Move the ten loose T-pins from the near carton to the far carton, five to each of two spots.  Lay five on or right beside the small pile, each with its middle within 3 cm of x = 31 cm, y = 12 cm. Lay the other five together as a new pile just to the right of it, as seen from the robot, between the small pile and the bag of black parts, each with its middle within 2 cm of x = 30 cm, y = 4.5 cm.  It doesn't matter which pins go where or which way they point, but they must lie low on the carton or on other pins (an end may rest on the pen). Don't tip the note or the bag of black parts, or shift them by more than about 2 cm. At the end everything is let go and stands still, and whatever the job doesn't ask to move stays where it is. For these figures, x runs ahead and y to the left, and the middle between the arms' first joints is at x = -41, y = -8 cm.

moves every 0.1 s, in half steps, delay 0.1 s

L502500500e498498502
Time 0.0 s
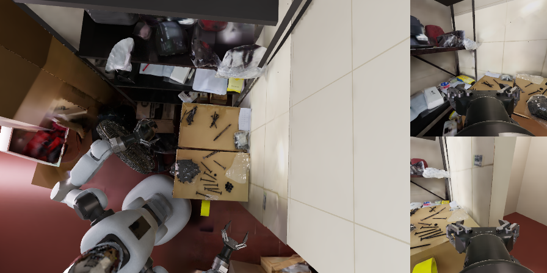C583 R550811170552530580584498446102e442814056 L440800296588522542543502410102e311814206

L506502499500504502500e496494513
L512506496498508502500e490486526
L516508496499510504500e485478536
L520512495499512506500e483470549
L525514492499516508500e480464561
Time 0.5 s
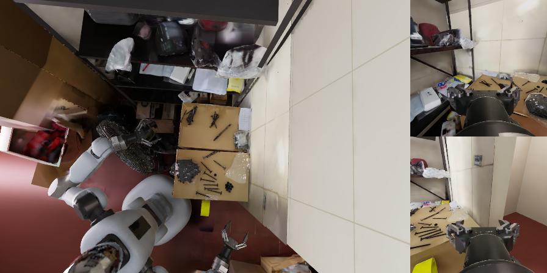C583 R550811170552530580584498446102e442814056 L442801295590524537537503407102e309810213

L527518492497518510500e482454571
L529520492496520513500e483446581
L531524492496522515500e488438589
L533526493496522515500e495428594
L535526493496522517500e502420599
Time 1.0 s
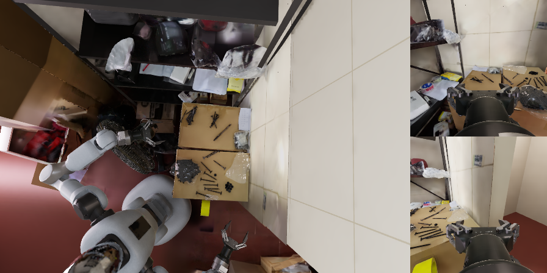C583 R550811170552530580584498446102e442814056 L451805292592534520520504402102e306797233

L537528493497524519500e512412601
L539526490497524519500e525404602
L537528493497522521500e536398600
L539528492497522523500e550394596
L543526492497522523500e564392592
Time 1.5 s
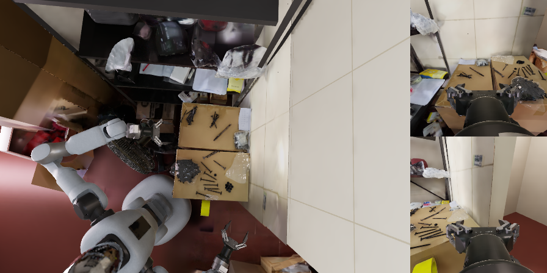C583 R550811170552530580584498446102e442814056 L461811289587549499498503400102e312772259

L545526492499520522500e579390586
L549526491501520524500e592390576
L555520488501520524500e607392568
L555518490503518522500e615394554
L559516488503516520500e621402539
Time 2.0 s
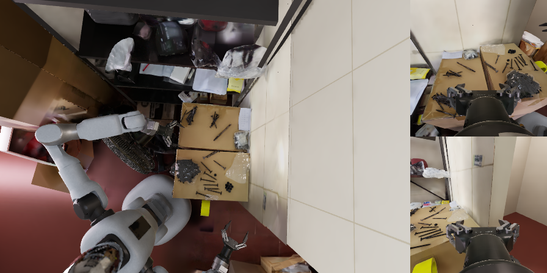C583 R550811170552530580584498446102e442814056 L475816284573566483478500402102e334745279

L562518481505516521500e629410528
L565518477507516519500e633418515
L568518468505516518500e636426503
L568518466506514517500e636434491
L569518462508514515500e633444481
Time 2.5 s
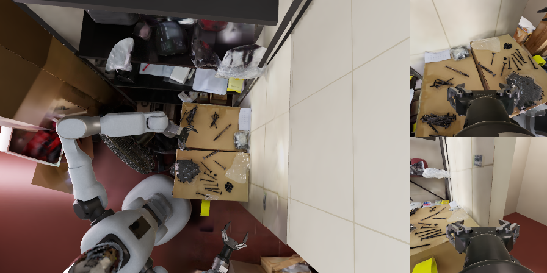C583 R550811170552530580584498446102e442814056 L492820276558578476464498407102e368723283

L568518456508514513500e627454472
L566518452508514511500e622462464
L564516451507514509500e613470460
L559518449505512509500e603478457
L555518448505512507500e593484455
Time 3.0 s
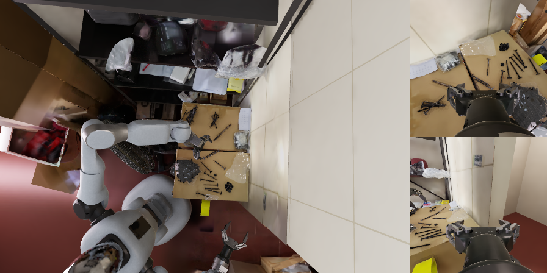C583 R550811170552530580584498446102e442814056 L510824263546585475452500412102e399712275

L548516451505510505500e581488456
L542514454505510505500e567492458
L535512461505508503500e555496464
L528510468502506502500e542496470
L517508477502504502500e531498477
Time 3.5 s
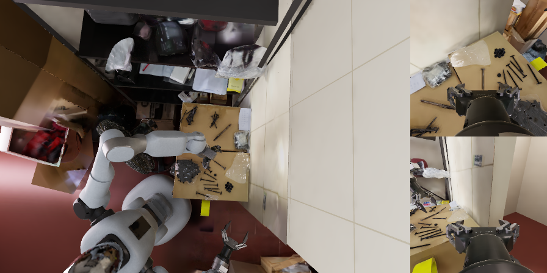C583 R550811170552530580584498446102e442814056 L521828250540588474444501417102e417709265

L510506486e518500487
L503504495e507502495
hold
hold
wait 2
L500506500500500500460
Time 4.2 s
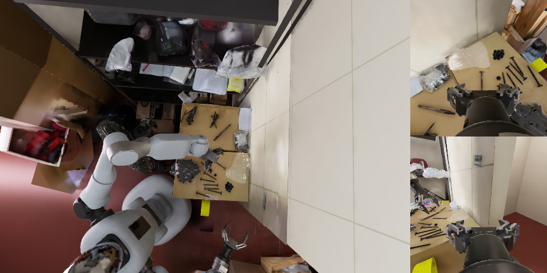C583 R550811170552530580584498446102e442814056 L522829248539588474443501418102e421709263

L502512500500500500460
L500516500500500502460
L500516500500500502460e495524521
L502514500500500500460e491526525
L503512495500500498468
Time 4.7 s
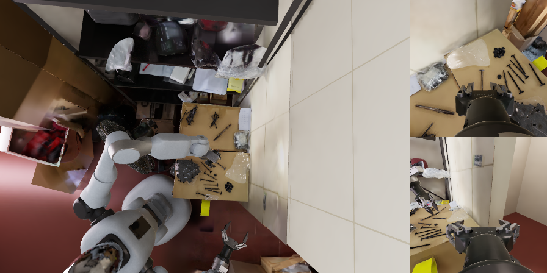C583 R550811170552530580584498446102e442814056 L522832248538589474443501418041e421711264

L503508495500502500484
L501510496500502500494
L502512498e496520515
L502514498e494522517
L501514496
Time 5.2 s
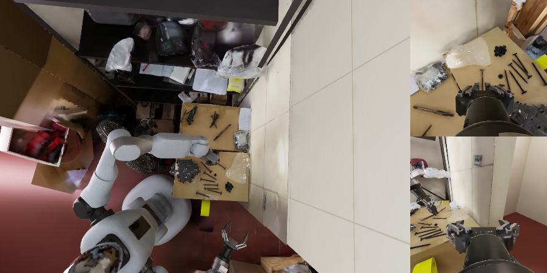C583 R550811170552530580584498446102e442814056 L523835248538589475443501418017e421715267

L501512496
L502512500
L502510498
L502508498
L504506499e497514510
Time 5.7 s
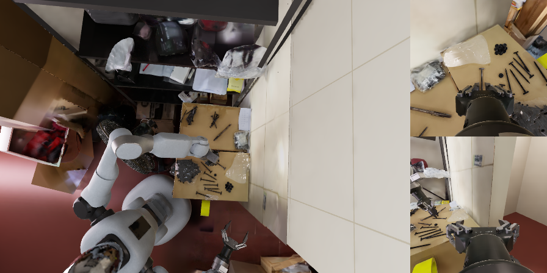C583 R550811170552530580584498446102e442814056 L523839247538589474443501418017e421718268

L502506500e495516511
L502506500
L502504500
L502506500
L502506500
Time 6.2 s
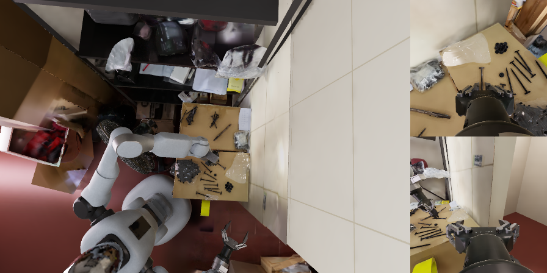C583 R550811170552530580584498446102e442814056 L523841247538589474443501418017e421720270

L502506500
L502506500
L500500500
L500500500
hold
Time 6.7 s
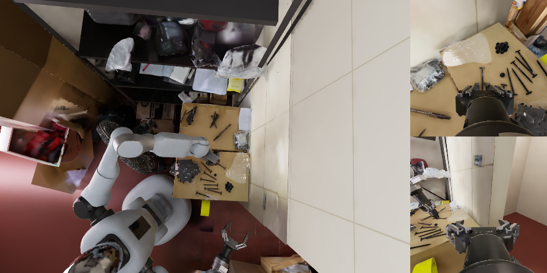C583 R550811170552530580584498446102e442814056 L523841247539588474443501418017e421721270

hold
L500500500500500500484
L500498500500500500484
L500498500500500500492
hold
L500474500
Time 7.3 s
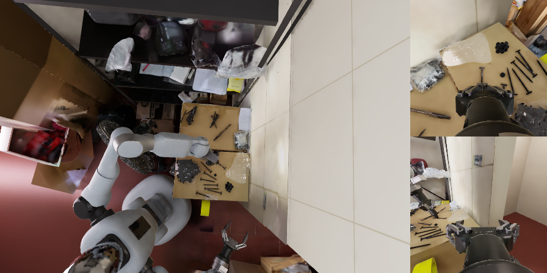C583 R550811170552530580584498446102e442814056 L523841247539589474443501418003e421721270

L500450500
L504458499
L502484498
L497502496
hold
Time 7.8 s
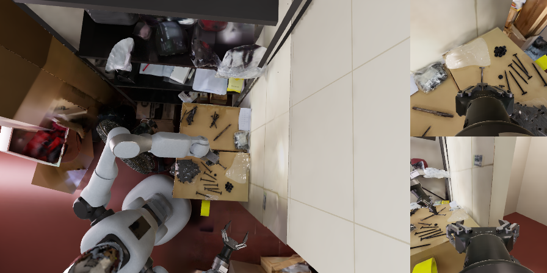C583 R550811170552530580584498446102e442814056 L523835247539589474443501418003e419717269

hold
L499492510500490500498
L501486522500480500498
L503476536500472500498
L504474542500466500498
L505480548500464498498
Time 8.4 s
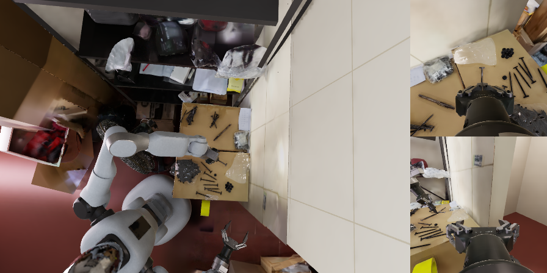C583 R550811170552530580584498446102e442814056 L523833253542589481458500409003e417716270

L504488546500464498498e494476489
L503496548500462500498e503472481
L502498554504464499498
L498504557502464502498
L500506555500462502498
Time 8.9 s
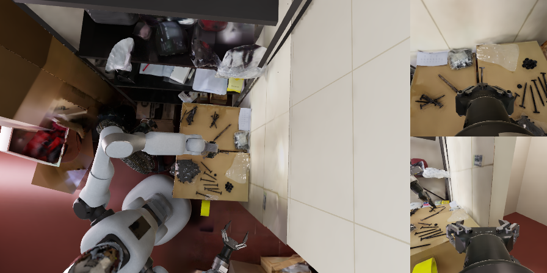C583 R550811170552530580584498446102e442814056 L524830266547588496491500400003e415712269

L504506556500462500498e512492488
L501508552500464500498e514492486
L502506558504464499498
L504506558502462500498
L503514552502462500498
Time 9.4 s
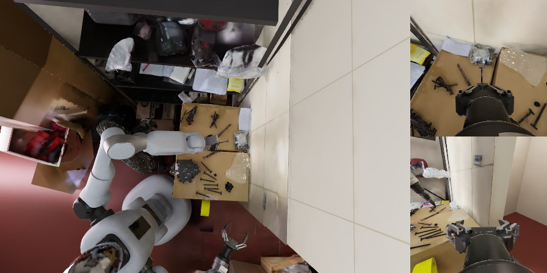C583 R550811170552530580584498446102e442814056 L525832280545589512526500403003e416713268

L503514552502462500498
L503516550500464500498e505538520
L506516554502464500498e502548528
L507520550500462498498
L508522543500462498498
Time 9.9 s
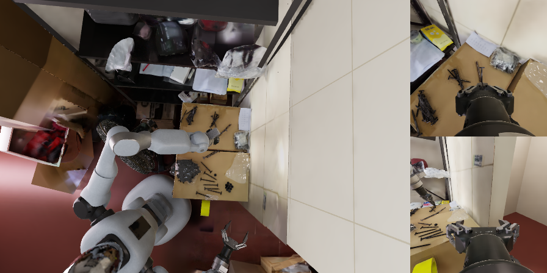C583 R550811170552530580584498446102e442814056 L524837293537589527557501418003e419720271

L505530538500462498498e513560518
L506534527500464500498e504580530
L504526514500478498498
L507520505500482498498
L501520506500480500498e505544509
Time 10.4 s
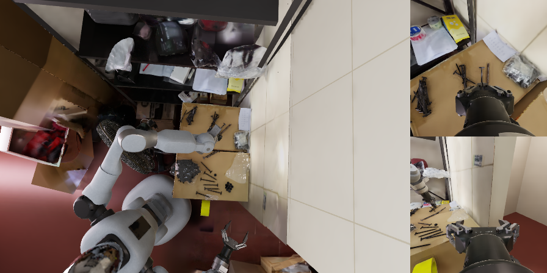C583 R550811170552530580584498446102e442814056 L525844300529588537578501437003e422733275

L502522500500484500498e503548510
L504516499500492498498
L502514502
L501514504e490536512
L501514504e488544516
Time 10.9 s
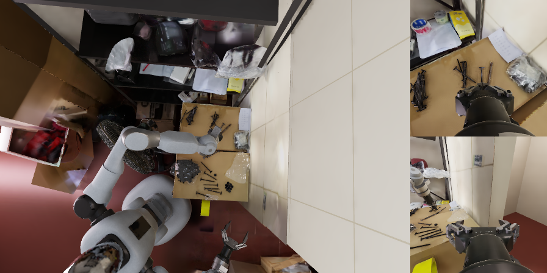C583 R550811170552530580584498446102e442814056 L525849301526588539583501444003e422741276

L500518498
L502508498
L502504502500500500514e491530507
L504502501500500500511e489536510
L500506500498498500508
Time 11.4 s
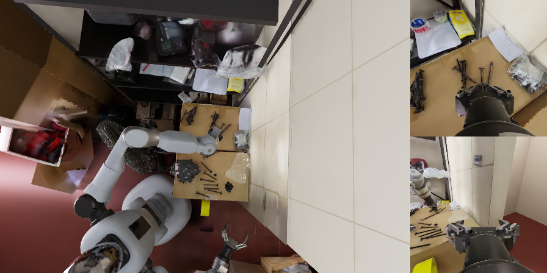C583 R550811170552530580584498446102e442814056 L525851301526588539583501444009e421749279

hold
hold
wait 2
L500486500500510500500
L500472500500520500500
L499456494502530498500
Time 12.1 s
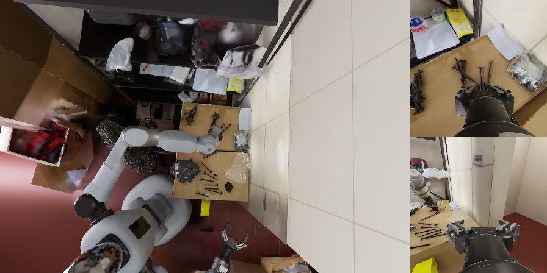C583 R550811170552530580584498446102e442814056 L525850300527589537580501440013e418750280

L495452482502536498500
L487458465500538500500
L484464458500540500500
L481472452500540500500
L479474452500538500500
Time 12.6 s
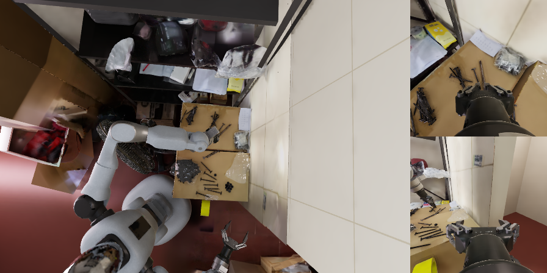C583 R550811170552530580584498446102e442814056 L523840294539588527556500417013e408742284

L481476450498538502500
L481478450498538502500e477446495
L479482450500538500500e482438490
L475484453502540500500
L475490449500538502500
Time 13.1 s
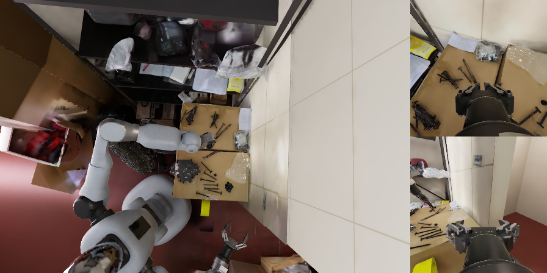C583 R550811170552530580584498446102e442814056 L519834281546588511524500403013e401732284

L477492449500538500500e488456490
L478492447500538500500e495446482
L475494451502538502500
L477496449500538500500
L477496449498538500500e505456481
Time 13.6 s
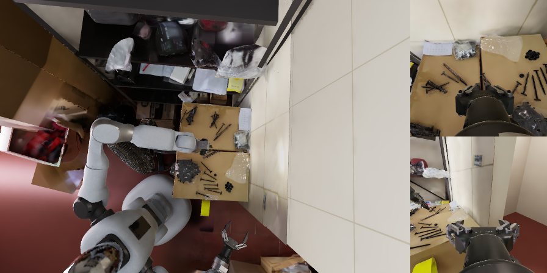C583 R550811170552530580584498446102e442814056 L514832267547588495488501401013e398724282

L477498451500538500500e514446472
L477498453502538502500
L473504451500538502500
L477504453500536500500e519470477
L486504470500522500500e521468475
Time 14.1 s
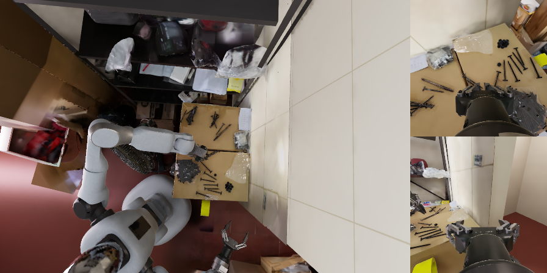C583 R550811170552530580584498446102e442814056 L508831254542588479455500411013e400717278

L487508480502518502500
L487514480500520500500
L489512477500520500500
L490512483500516502500e515494490
L494510485500512500500e515494490
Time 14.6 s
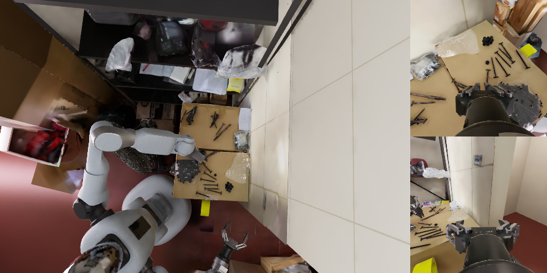C583 R550811170552530580584498446102e442814056 L505834247537588472439501421013e404714275

L495510491500510500500
L493508491500510500500
L492510489500510500500
L492510489500510502500
L493508493500508502500
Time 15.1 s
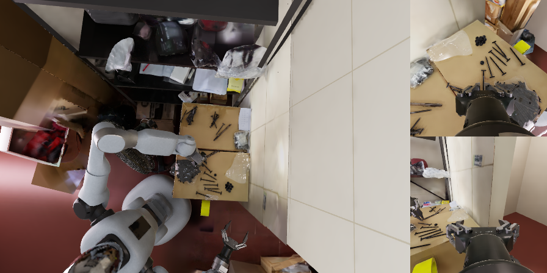C583 R550811170552530580584498446102e442814056 L504836244535588469432501427013e406714274

L498504498
hold
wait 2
L498508500
L500514500
L500516500
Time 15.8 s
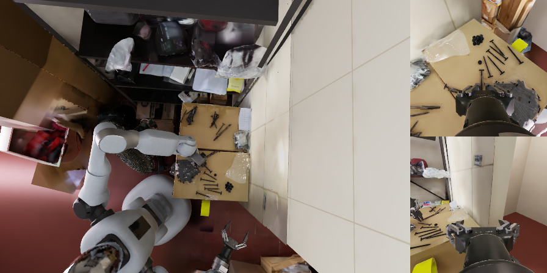C583 R550811170552530580584498446102e442814056 L503837243534588468430500429013e408714274

L500514500
L500514498
L500510500
L500508500
L500508502
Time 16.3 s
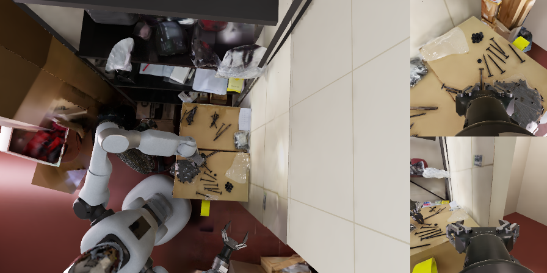C583 R550811170552530580584498446102e442814056 L503840243533589468430500429013e409716274

L500508500
L500508502
L500508502
L500510502
L498512500
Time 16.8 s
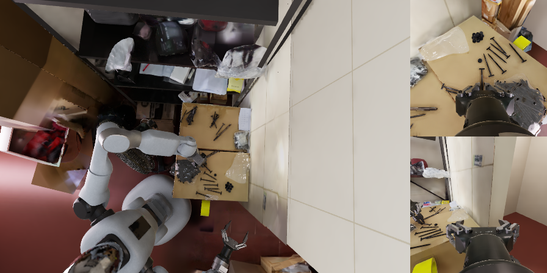C583 R550811170552530580584498446102e442814056 L504841243534588468430501429013e409716274

L500500500
L500500500
L498500500
hold
L498498500500500498487
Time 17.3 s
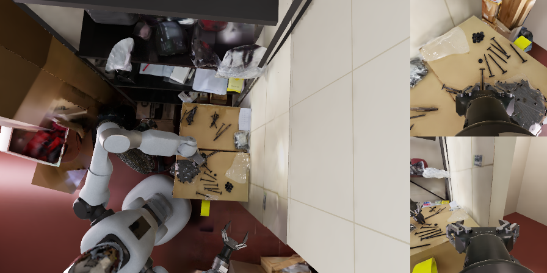C583 R550811170552530580584498446102e442814056 L504841243534588468430501429013e410716274

L498498500500500498487
L500498500500500500494
hold
L502472502
L500450502
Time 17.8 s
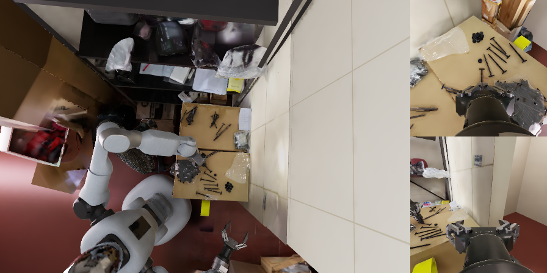C583 R550811170552530580584498446102e442814056 L504840243534588468430501429003e409716274

L504462499
L501488496
L497500496
hold
hold
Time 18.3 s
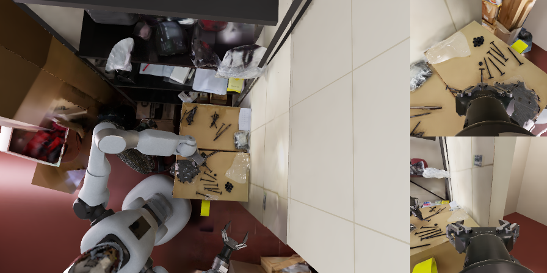C583 R550811170552530580584498446102e442814056 L504835243534588468430501429003e407713274

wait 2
L505492509500490500498
L509486521500480500498
L516480538500470498498
L519480546500464498498
L519486552502464500498
L521492550502464500498e501486492
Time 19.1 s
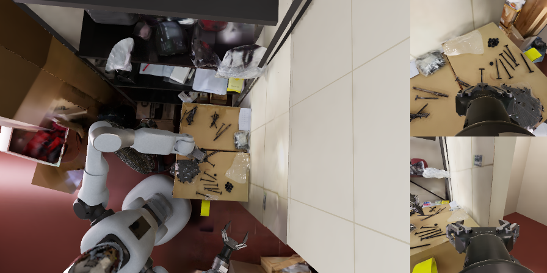C583 R550811170552530580584498446102e442814056 L507832251541588476449500414003e403712275

L522496553500462500498e507486489
L518500558502462500498
L519502560502462500498
L518504556500462500498e518490485
L522506553500462500498e527486480
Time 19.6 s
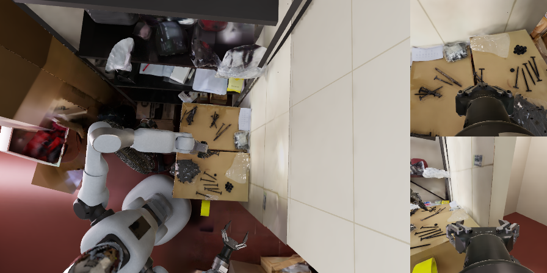C583 R550811170552530580584498446102e442814056 L512831264547588491482500402003e404711274

L521504560504464501498
L519504562504462501498
L518508558502462500498
L521508551500464500498e532500483
L522508553500462500498e536502483
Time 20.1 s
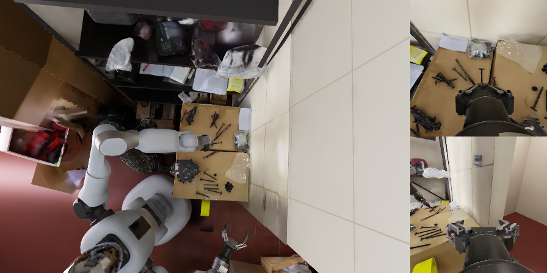C583 R550811170552530580584498446102e442814056 L517833278546588508517500401003e410711271

L521508562504462499498
L519510560502462500498
L522510553502462500498
L524508555502462500498e517546518
L522512553502464500498e514558524
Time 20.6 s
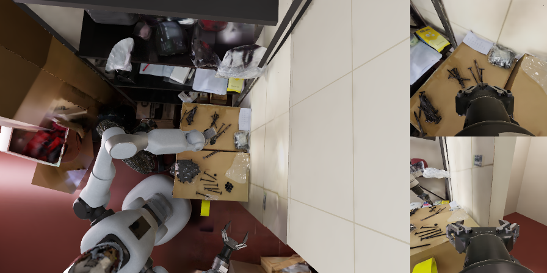C583 R550811170552530580584498446102e442814056 L522835292540589524550501413003e417715269

L521518551500462498498
L520526544500460498498
L517532536502464500498e514580524
L509524521500478500498
L505522509500482498498
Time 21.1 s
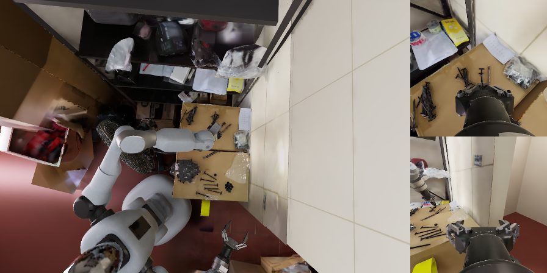C583 R550811170552530580584498446102e442814056 L525842303530589535575501434003e422730274

L503520508500480498498e505546509
L500528498498484500498e504550512
L502520502500492500498
L503514504
L501514504e492536511
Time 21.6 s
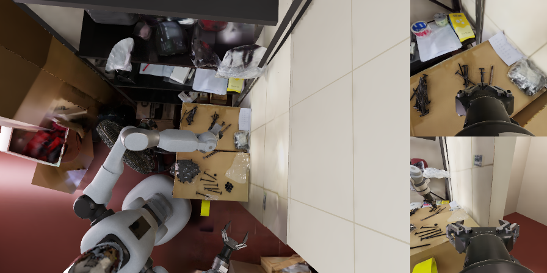C583 R550811170552530580584498446102e442814056 L525847303526589538582501443003e422740276

L500516502e488546516
L498518500
L502510500
L500506502500498500514e491532509
L502504500500500500511e488538512
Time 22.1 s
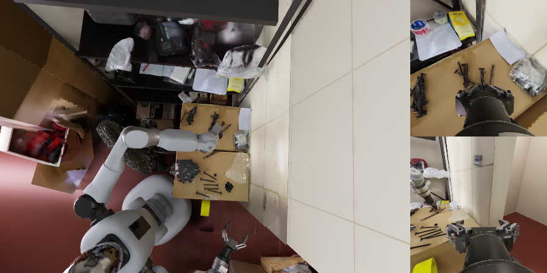C583 R550811170552530580584498446102e442814056 L525850304526588539582501443004e421746278

L500506500498500500508
hold
hold
hold
hold
